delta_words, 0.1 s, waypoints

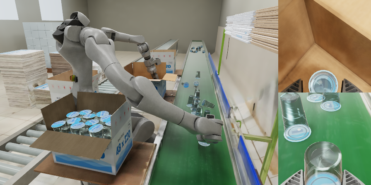R 369 612 923, 21 63 75, 96 1 -27, 52. L 161 498 1619, 37 92 13, 39 -2 -92, 53. Camera 646, 0 34 94, 100 0 0

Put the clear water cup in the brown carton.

R up 60 tipaway 0 close 15 L up 90 tipaway 0 open 1
